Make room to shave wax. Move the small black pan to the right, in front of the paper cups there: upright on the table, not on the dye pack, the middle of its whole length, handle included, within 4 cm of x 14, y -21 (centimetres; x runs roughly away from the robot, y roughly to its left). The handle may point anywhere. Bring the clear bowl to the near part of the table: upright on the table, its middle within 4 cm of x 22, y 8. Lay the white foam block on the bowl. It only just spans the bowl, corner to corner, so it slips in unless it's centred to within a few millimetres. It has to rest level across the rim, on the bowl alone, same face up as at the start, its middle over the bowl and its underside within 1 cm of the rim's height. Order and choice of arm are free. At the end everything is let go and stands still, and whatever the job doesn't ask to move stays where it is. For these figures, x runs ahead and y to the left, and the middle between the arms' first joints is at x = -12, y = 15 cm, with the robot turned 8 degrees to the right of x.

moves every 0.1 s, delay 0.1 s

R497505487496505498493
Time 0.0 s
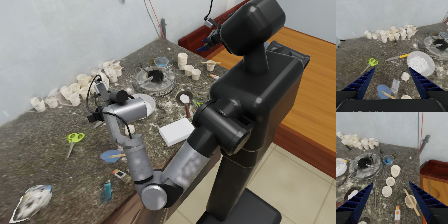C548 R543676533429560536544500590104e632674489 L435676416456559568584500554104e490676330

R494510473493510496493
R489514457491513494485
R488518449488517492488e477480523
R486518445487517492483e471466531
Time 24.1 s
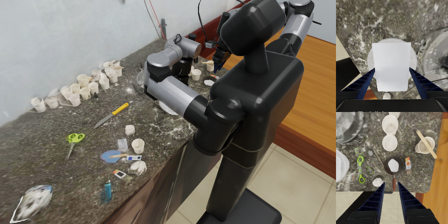C548 R567699506481598508568507573039e640613499 L510706464485598492453500588103e490626411

L501463501
L500466501
L499481501
L499494501e502492499
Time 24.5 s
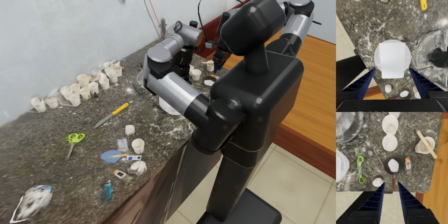C548 R567699506481598508568507573039e640613499 L511693464484598492453500589103e490620410

Le501495500
hold
hold
hold
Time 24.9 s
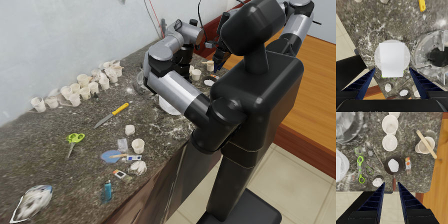C548 R567699506481598508568507573039e640613499 L511692464484598492453500589103e491618410

hold
hold
hold
hold
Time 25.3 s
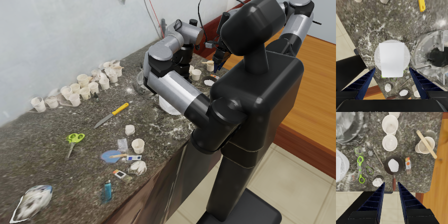C548 R567699506481598508568507573039e640613499 L511692464484598492453500588103e491618410

hold
hold
hold
hold
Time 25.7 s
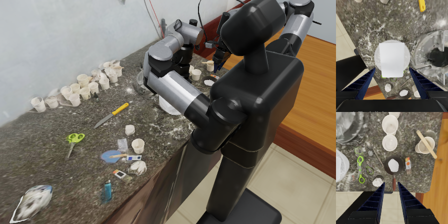C548 R567699506481598508568507573039e640613499 L511692464484598492453500588103e491618410

hold
hold
hold
hold
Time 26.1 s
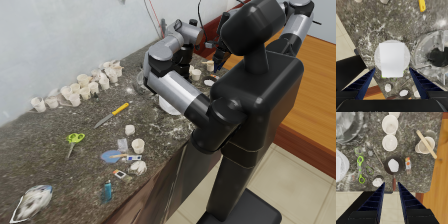C548 R567699506481598508568507573039e640613499 L511692464484598492453500588103e491618410

done
